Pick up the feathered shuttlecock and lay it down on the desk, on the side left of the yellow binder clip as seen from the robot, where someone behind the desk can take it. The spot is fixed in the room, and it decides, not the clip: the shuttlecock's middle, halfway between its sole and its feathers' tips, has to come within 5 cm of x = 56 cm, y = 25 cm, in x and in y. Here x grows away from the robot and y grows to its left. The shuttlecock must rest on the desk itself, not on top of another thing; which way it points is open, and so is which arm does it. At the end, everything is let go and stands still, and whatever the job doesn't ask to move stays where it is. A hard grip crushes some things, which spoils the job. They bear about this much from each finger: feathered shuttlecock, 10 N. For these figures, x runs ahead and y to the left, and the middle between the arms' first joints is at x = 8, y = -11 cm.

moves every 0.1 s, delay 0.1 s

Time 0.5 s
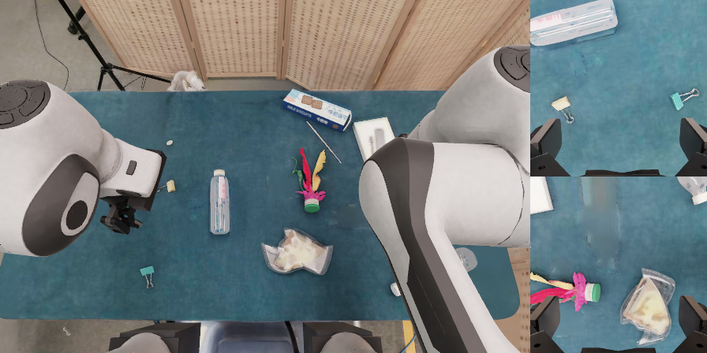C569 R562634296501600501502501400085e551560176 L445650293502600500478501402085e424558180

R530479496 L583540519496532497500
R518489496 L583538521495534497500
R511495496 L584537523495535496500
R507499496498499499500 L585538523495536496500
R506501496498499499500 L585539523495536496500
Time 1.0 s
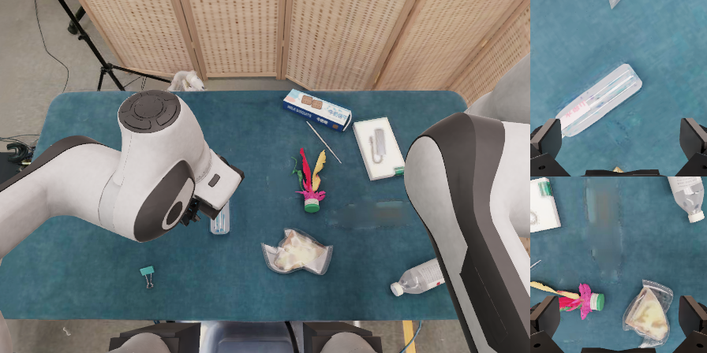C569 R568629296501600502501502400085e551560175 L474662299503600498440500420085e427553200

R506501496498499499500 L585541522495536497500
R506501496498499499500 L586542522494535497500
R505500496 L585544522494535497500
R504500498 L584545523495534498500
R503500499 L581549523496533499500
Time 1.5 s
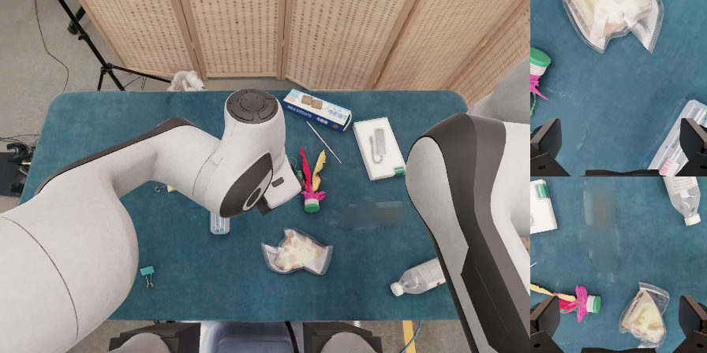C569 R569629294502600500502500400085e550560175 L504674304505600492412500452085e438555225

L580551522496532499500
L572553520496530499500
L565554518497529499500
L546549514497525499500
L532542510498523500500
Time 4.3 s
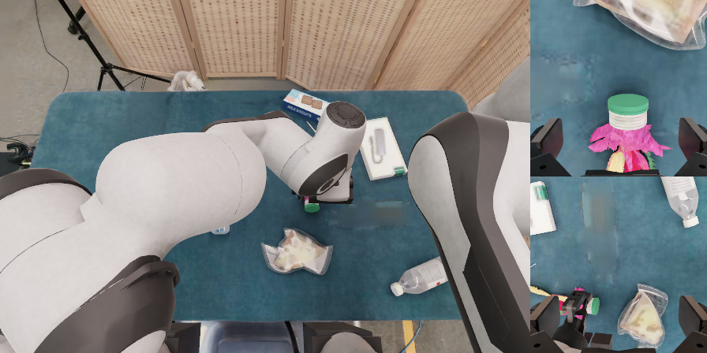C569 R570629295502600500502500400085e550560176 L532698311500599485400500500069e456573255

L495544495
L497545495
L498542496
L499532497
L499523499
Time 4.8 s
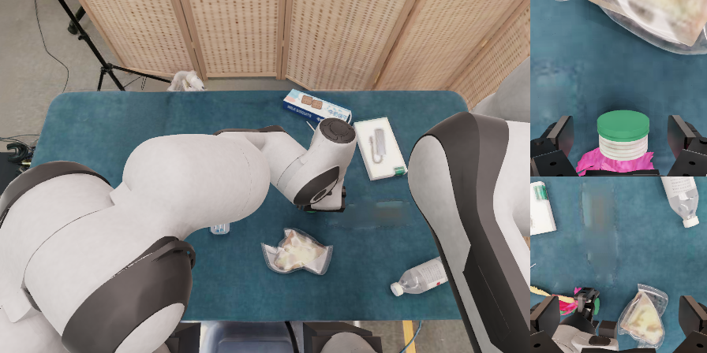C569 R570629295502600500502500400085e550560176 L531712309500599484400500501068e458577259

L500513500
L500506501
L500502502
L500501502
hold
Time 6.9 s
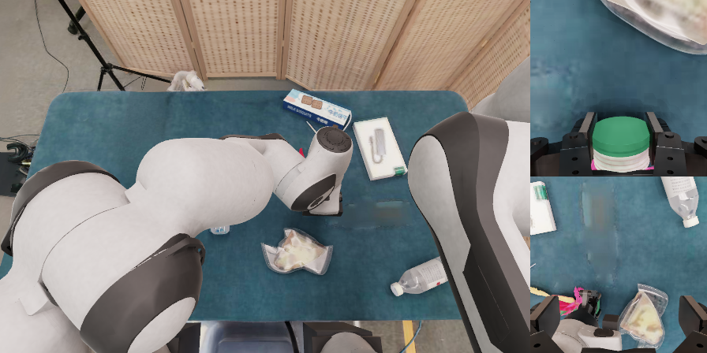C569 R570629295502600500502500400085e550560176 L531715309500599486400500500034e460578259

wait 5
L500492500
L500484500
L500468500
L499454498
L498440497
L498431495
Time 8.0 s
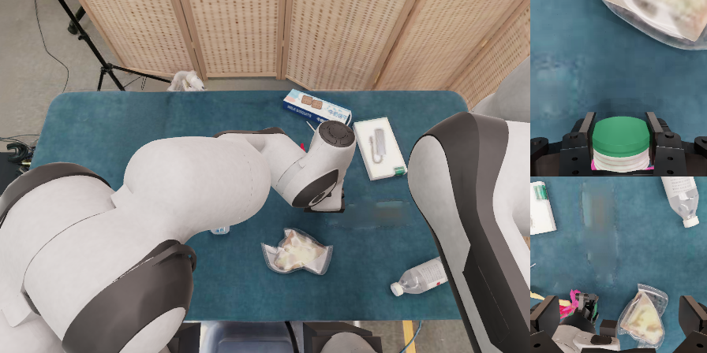C569 R570629295502600500502500400085e550560176 L531706311500599488400500500034e457574256

L499438494
L499449492
L500470492497500499500
L501488491496500499500
L502500492496500499500
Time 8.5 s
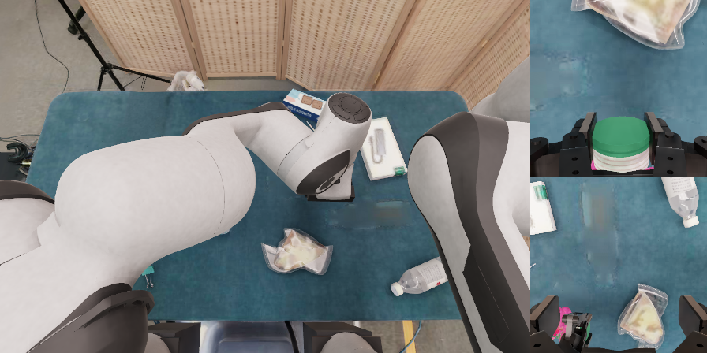C569 R570629295502600500502500400085e550560176 L530687311499599490400499500034e453567249

L503504492495500499500
L504504493495500499500
L505503494496500498500
L505502496497501498500
L504502498498501499500
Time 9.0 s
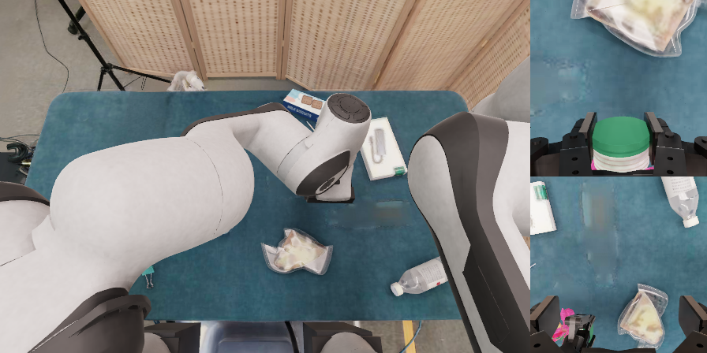C569 R570629295502600500502500400085e550560176 L530687309500599487400499499034e452566248

L503502500
L502502501
L502502502
L502502502
L503501502
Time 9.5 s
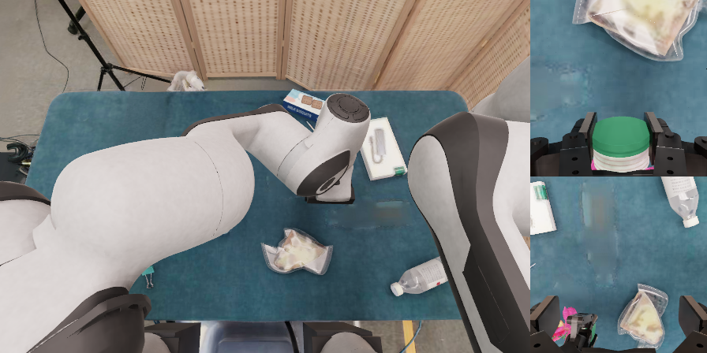C569 R570629295502600500502500400085e550560176 L530688308500599486400500500034e452567248

L503500503
L503499503
L502499502
hold
hold
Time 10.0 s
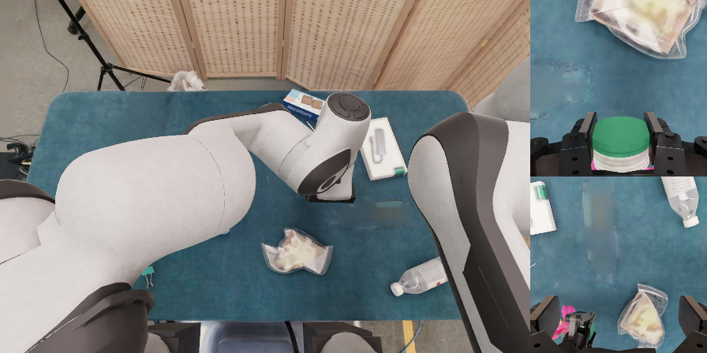C569 R570629295502600500502500400085e550560176 L531688309500599486400500500034e452567249

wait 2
L489500500
L478500500500498500500
L456500499500497500500
L436500498500496500500
L419497495501495500500
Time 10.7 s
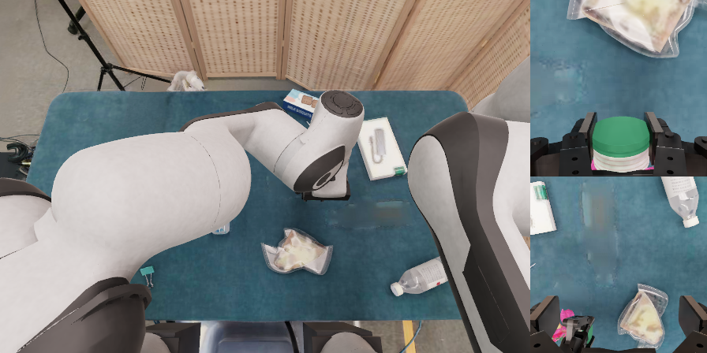C569 R570629295502600500502500400085e550560176 L525690310500599483400499498034e450566248

L409493494503494499500
L406490492504493499500
L405489490505493500500
L407490489505493500500
L409492488505493500500
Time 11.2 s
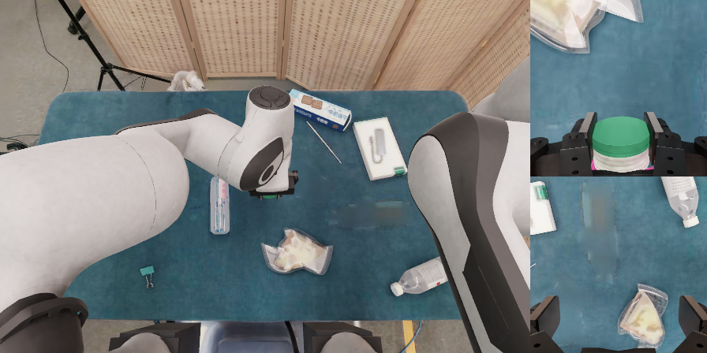C569 R570629295502600500502500400085e550560176 L494690311501598482400499491034e440560241

L411493488504493499500
L411494489504493499500
L412494490504493499500
L413494490505493500500
L414494490505493500500
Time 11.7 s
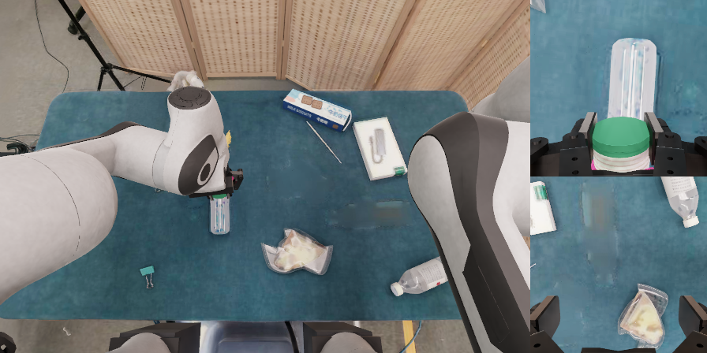C569 R570629295502600500502500400085e550560176 L462689310502598482401499483034e432555232

L416495489505493500500
L416495489504494500500
L415495489504495500500
L415496490504497501500
L415496490504498502500
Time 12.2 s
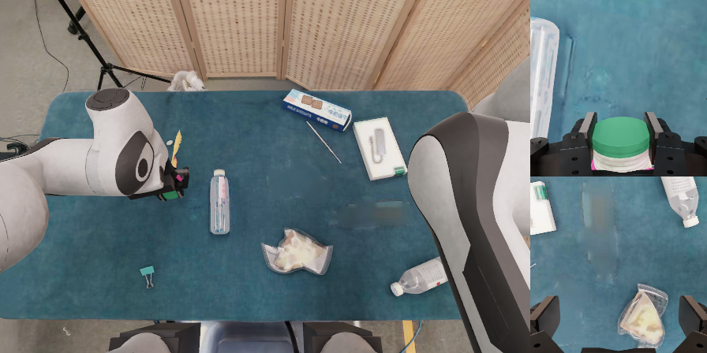C569 R570629295502600500502500400085e550560176 L432689309506598483403501475034e426553227

L422508490504499502500
L429519490504499502500
L448535491503500502500
L464550492502501502500
L480557494501502503500
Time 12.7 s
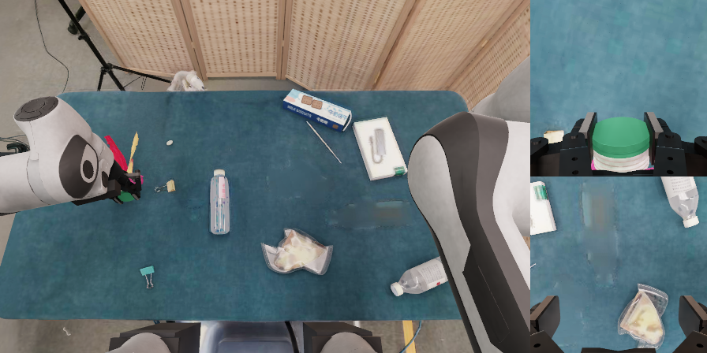C569 R570629295502600500502500400085e550560176 L407694308506599486404502473034e422554230

L489559496501502503500
L495551497
L497542498
L498530499
L499520501
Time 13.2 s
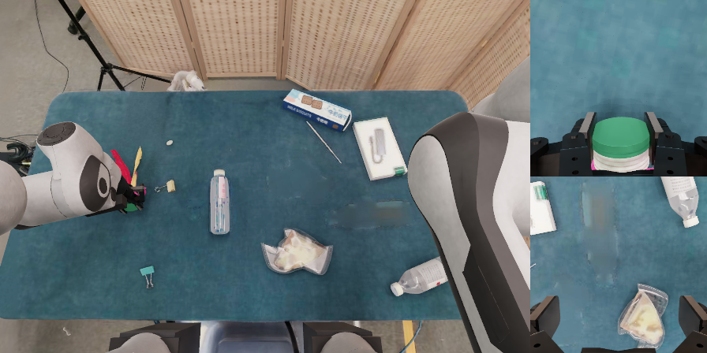C569 R570629295502600500502500400085e550560176 L404712306504599485403500474034e420559243

L499510502
L499505503
L499502503
L499501502
L499501502
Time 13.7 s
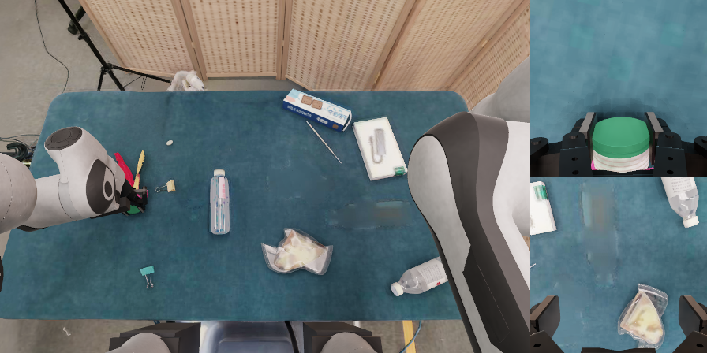C569 R570629295502600500502500400085e550560176 L404714306504599485403500474034e419561246

hold
hold
L500502498
L501502497
L501501496
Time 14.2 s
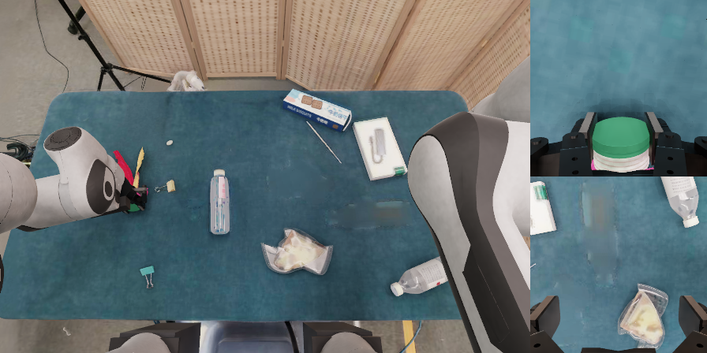C569 R570629295502600500502500400085e550560176 L404715307503599487403500475034e419561247

L501500497
hold
hold
hold
hold
L500499500500500500527
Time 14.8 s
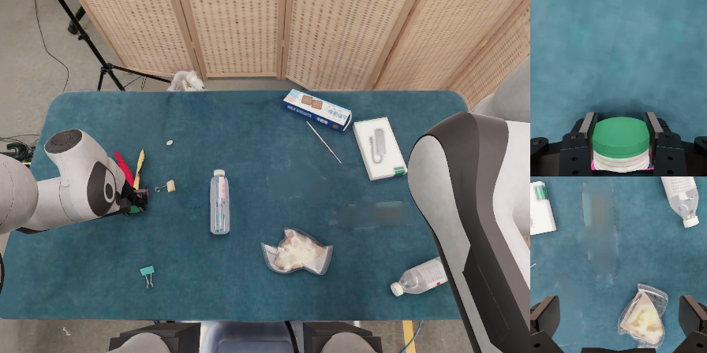C569 R570629295502600500502500400085e550560176 L404715306503599487403500474034e419561247

L500499500500500500527
L500499500500500500526
L500499500500500500514
hold
hold
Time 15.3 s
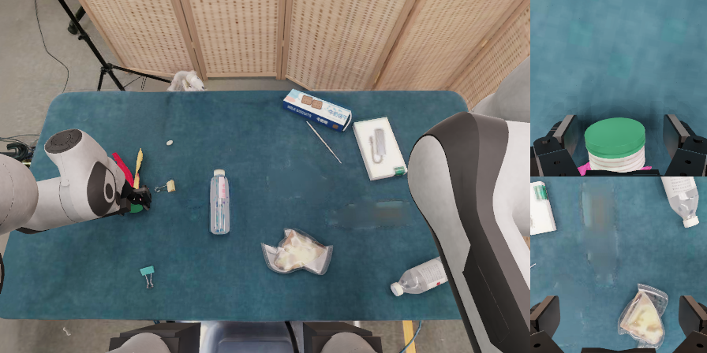C569 R570629295502600500502500400085e550560176 L404715306503599487403500474062e419560246

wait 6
L500488500
L500477500
L500453500500500500523
L500432498499500499523
L500418498499500500521
L498413497500500501509
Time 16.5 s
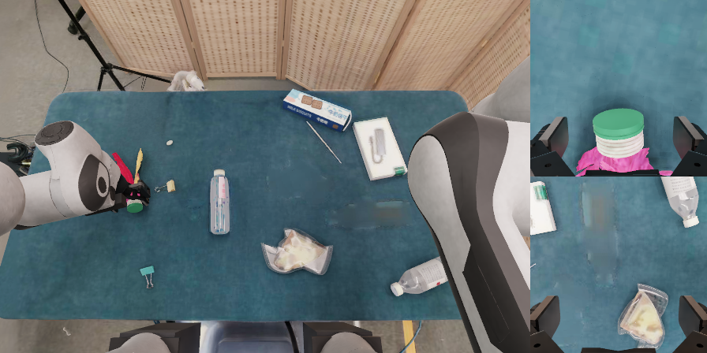C569 R570629295502600500502500400085e550560176 L405703307505599486403502474085e420557237

L497427496
L495444495
L494468494499499503500
L493486495497499503500
L493497495497498504500
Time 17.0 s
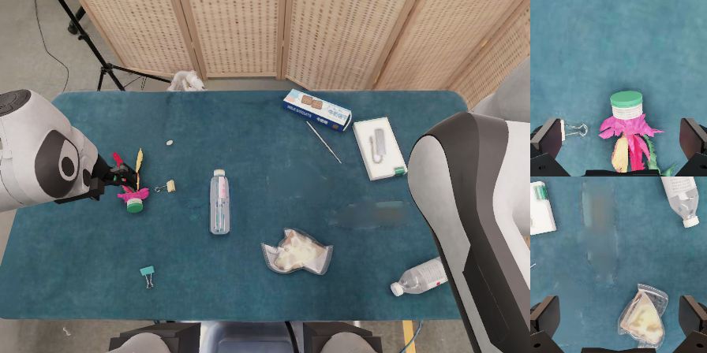C569 R570629295502600500502500400085e550560176 L406682308507599489403504475085e422552219

L493501495496499504500
L493501496497499504500
L493501496497499504500
L494501498498498503500
L496500499498498502500
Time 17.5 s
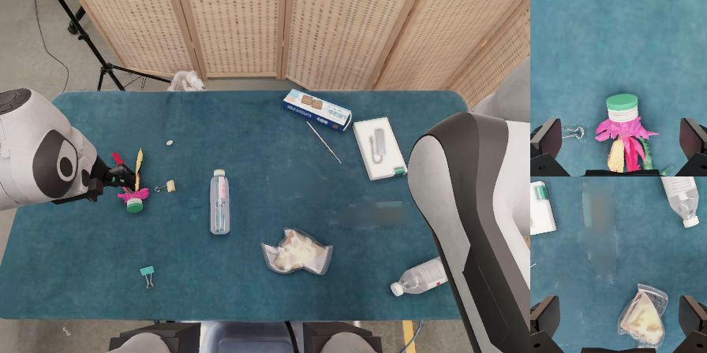C569 R570629295502600500502500400085e550560176 L405682306505599487403501475085e422552218

L497500500
L498500501
L498500503
L498500503
L499500502
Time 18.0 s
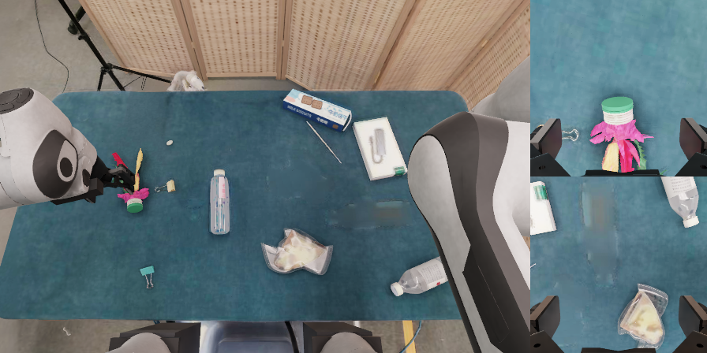C569 R570629295502600500502500400085e550560176 L404682306504599486404500474085e422552218

L499501502
L499502501
L499502501
L499502500
hold
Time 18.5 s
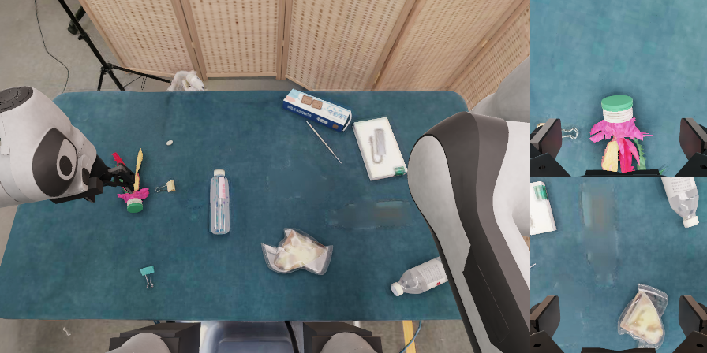C569 R569629295502600500502500400085e550560176 L404682306504599486404500474085e422552219

hold
hold
hold
hold
hold
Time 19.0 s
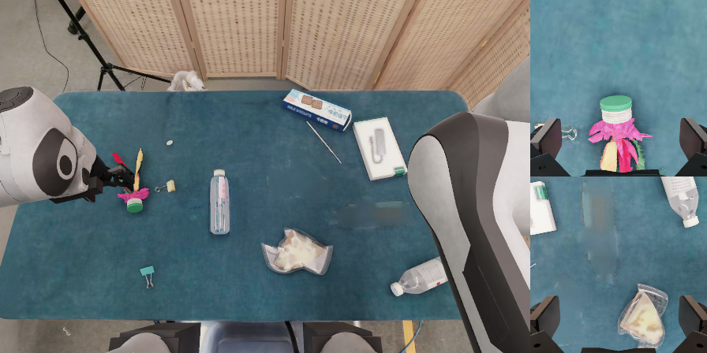C569 R569629295502600500502500400085e550560176 L404682306504599486404500473085e422552219

hold
hold
hold
hold
hold
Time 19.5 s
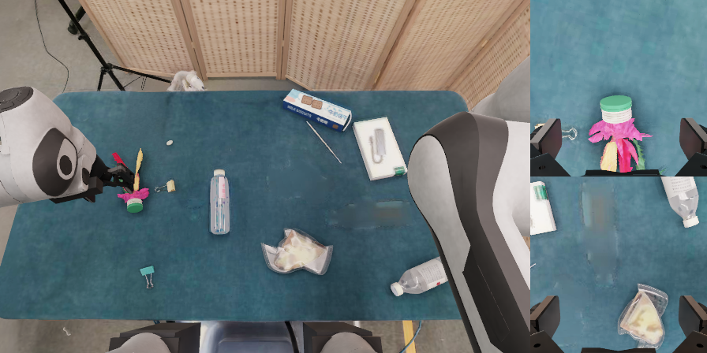C569 R569629295502600500502500400085e550560176 L404682307504599486404500473085e422552219

hold
hold
hold
hold
hold
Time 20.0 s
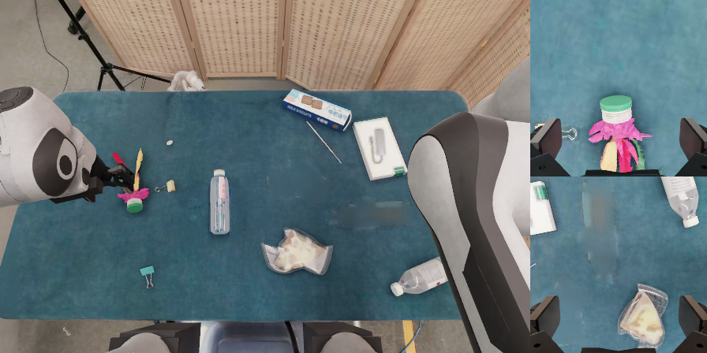C569 R569629295502600500502500400085e550560176 L404682307504599486404500473085e422552219

done
